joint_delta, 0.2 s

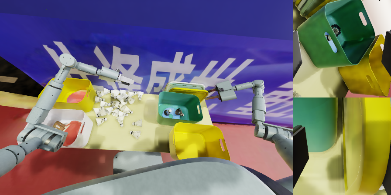R joints 141 -43 -75 -38 73 110 -109, 513 -614 197, 20 74 -64, 96 -27 0, 53. L joints -143 -91 122 -84 -72 79 -4, 592 -14 361, -11 -88 -47, -57 -33 75, 68. Base. Head -11 58. Camera 170 -13 850, 51 -15 -85, -18 -98 6

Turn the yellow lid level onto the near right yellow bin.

R514500494514494500495458 L500500500500500500500501 E500500
